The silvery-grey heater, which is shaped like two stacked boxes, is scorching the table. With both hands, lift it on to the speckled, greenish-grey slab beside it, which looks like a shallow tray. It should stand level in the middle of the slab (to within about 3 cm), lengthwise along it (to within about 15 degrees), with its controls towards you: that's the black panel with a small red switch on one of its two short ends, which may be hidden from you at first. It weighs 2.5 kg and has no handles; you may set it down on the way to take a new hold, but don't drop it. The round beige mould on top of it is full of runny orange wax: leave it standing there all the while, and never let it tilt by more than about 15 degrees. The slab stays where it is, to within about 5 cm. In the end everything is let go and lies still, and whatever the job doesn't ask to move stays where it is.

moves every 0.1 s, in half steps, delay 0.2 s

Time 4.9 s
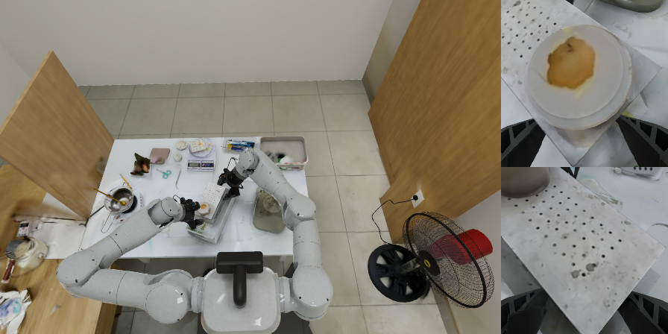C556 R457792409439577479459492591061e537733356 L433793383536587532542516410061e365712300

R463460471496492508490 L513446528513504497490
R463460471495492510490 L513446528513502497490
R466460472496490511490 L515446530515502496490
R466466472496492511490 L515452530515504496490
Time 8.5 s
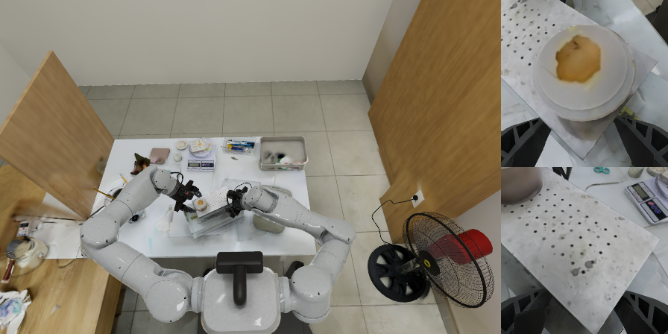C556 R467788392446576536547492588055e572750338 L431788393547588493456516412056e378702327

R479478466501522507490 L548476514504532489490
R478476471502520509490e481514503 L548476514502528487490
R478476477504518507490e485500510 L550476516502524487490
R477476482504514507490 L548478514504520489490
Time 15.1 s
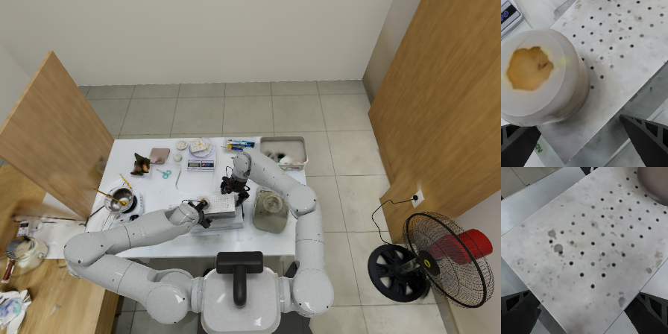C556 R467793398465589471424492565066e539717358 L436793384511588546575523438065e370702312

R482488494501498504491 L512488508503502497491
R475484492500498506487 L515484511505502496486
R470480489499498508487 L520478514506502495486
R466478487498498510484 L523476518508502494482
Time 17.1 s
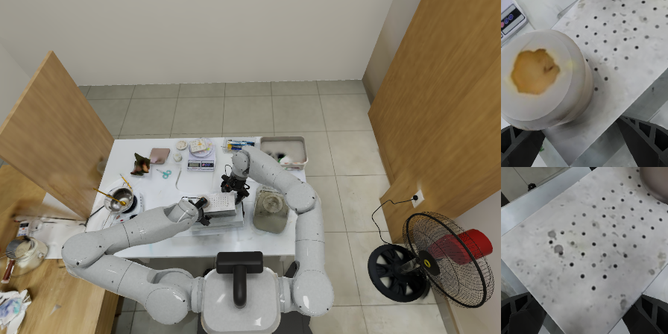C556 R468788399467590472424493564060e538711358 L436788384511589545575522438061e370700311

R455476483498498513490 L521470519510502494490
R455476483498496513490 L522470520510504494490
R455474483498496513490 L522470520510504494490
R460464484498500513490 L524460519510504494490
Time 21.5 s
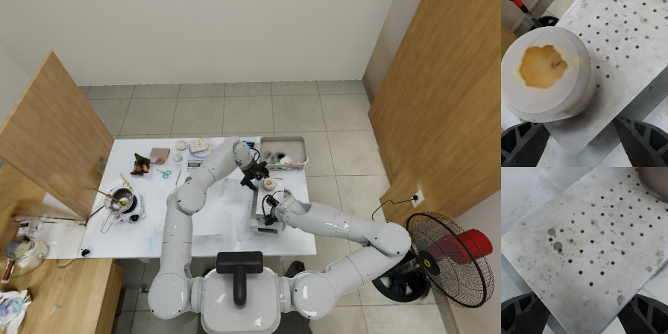C556 R517783377479590538579492561054e599709320 L508782412542589480424522439054e441706357

R507478539515510503490 L535502483497510497490
R504484536514508501490 L529508481495508497505
R504488536514506501504 L524510479495506494500
R506488535513504500506 L522510479495504494507
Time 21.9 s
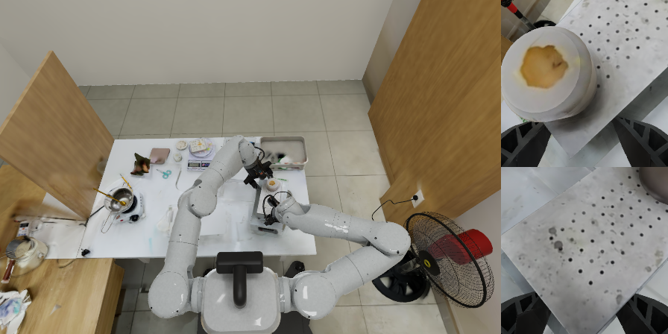C556 R517784377481590539582493557054e599709320 L511784413540589478421522443053e447710357

R503488531511504501500 L517508480496504495500
R505488530511504501507 L516508481496504498509e516498497
R503490529511502501500 L513506484496504498500e517498496
R503488529510504499500 L513506484497506500500
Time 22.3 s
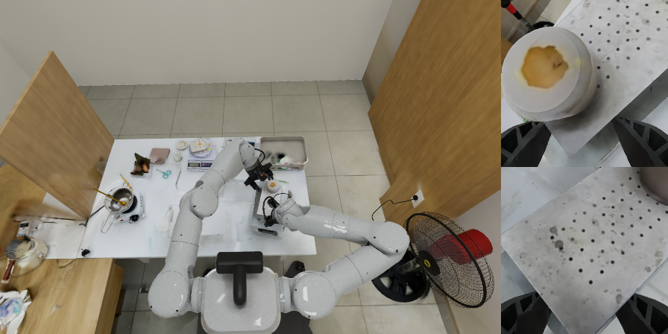C556 R517786376481590539582493557054e598710320 L511786412542588478422523442053e449712357

R503482529510504499500 L511504485
R505482527510504499500 L511504483
R505482527510504502500 L511504483
R505482527510504502500 L511504483
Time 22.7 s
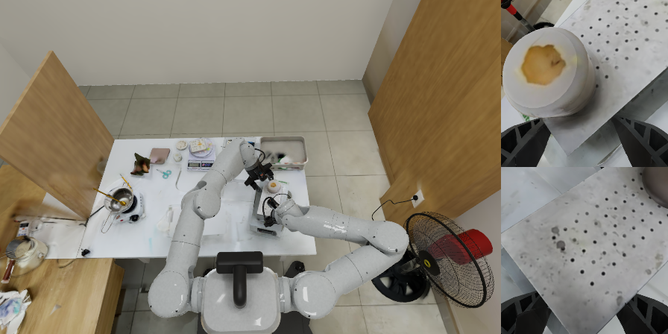C556 R517787377481590539582492557054e598710321 L511786412541588478421522443054e450712357

R505482527510504499500e498490501 L511504483
R505482527510504499500e498490501 L511504483
R505482527510502499500 L511504483
R505482527510502499500 L511504483
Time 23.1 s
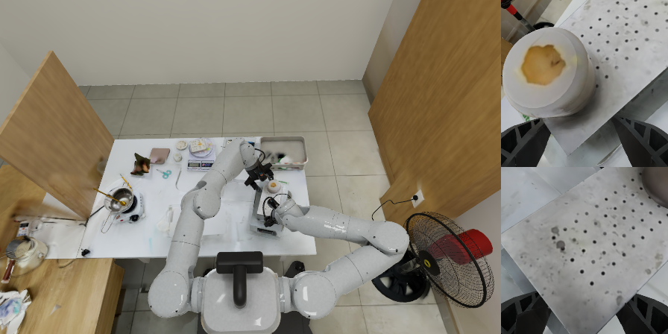C556 R517787376481590539582492557054e598710320 L511786412541588478421523443054e450712357

R504486520508502501500 L508504488497504500505
R505490512506502500500 L503502495
R507490505504502499514 L500500500500502500514
R506492498502500499509 L495500507500500500510e504500499
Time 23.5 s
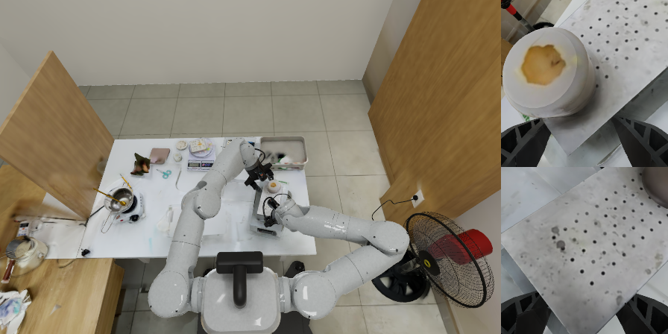C556 R517787376481590539582493557053e599709320 L511786412541588477421522443053e451712357

R503484495500500500521 L492488509500498500521
R502478493500500500516 L489480512503498503515e499488498
R502454499503500500510 L491456508501500502508
R502438499 L492440509
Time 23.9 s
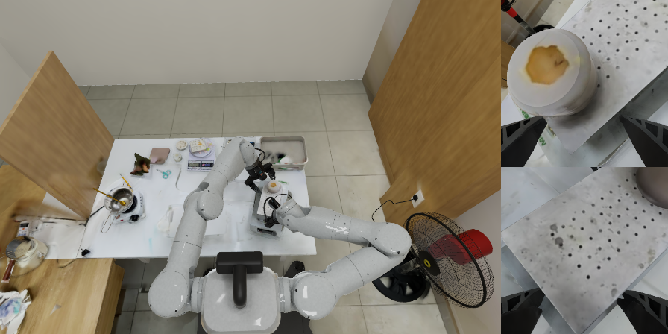C556 R519785376482590540582492557077e599709318 L511785413541588477421522443078e452712356

R510426497 L482426507
R521422490 L474422501
R531428481 L455430493
R541438474 L446442488
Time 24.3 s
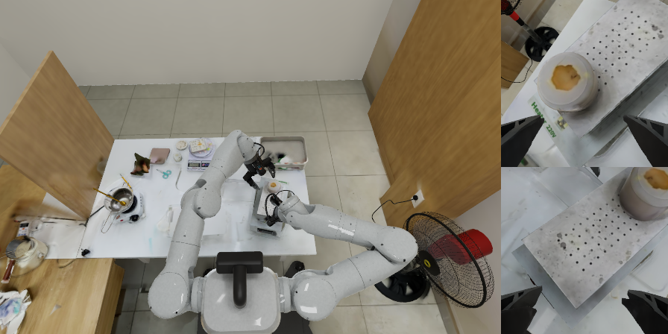C556 R521772373481590539582492557078e602707312 L509772413541588476420522444078e448705356

R535458476 L451460489
R527472485 L461476491
R514486491 L478490495
R504494499 L487494503
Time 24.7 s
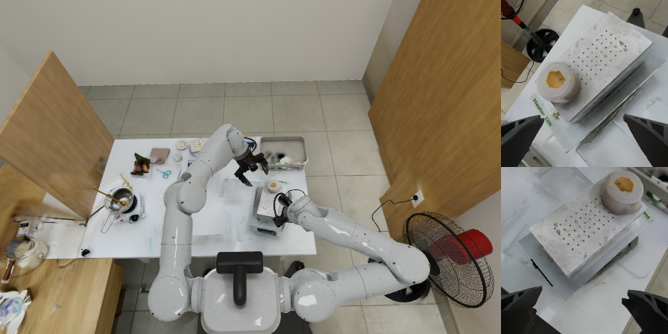C556 R528764368481590540582492557078e605709303 L501764410542588476420523444078e440694355

L494498502
L494498502
L495498504
L494498505
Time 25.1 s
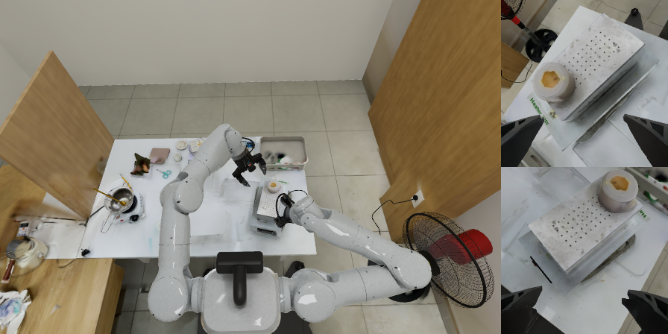C556 R528763368481590540582492557078e606710301 L500763409541588476420522444078e438693354

L494498505
L494500502
L494500502
L494500502
L494498505
L494498505
L495500504
hold
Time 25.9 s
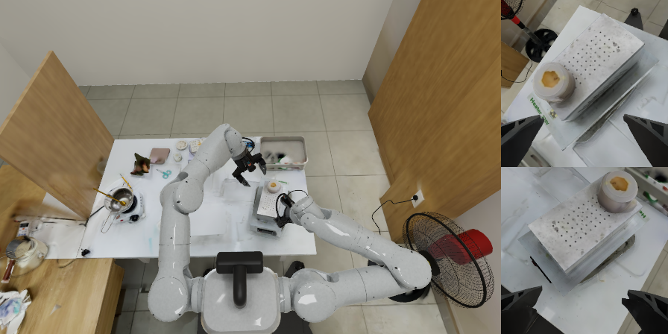C556 R528763368481589541582491557078e606710301 L499763410541588477421523444078e438693354

hold
hold
hold
hold
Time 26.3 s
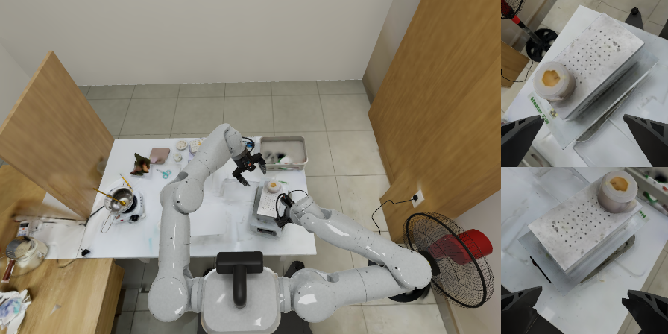C556 R528763368481589541582491557078e606710301 L499763410541588477420522444078e438693354

hold
hold
hold
hold
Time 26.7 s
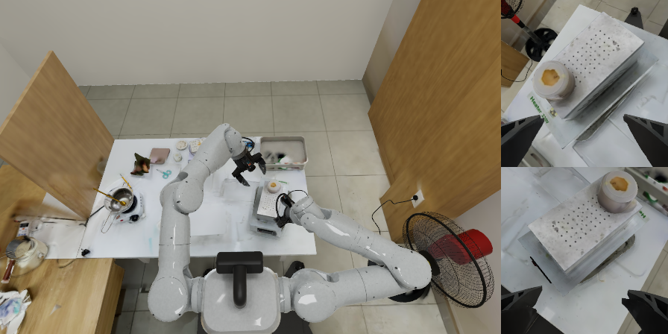C556 R528763368481589541582491557078e606710301 L499763410541588477420522444078e438693354

hold
hold
hold
hold
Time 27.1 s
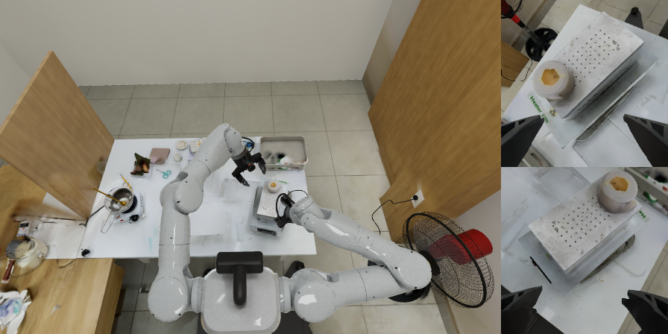C556 R528763368481589541582491557078e606710301 L499763410541588477421522444078e438693354

done
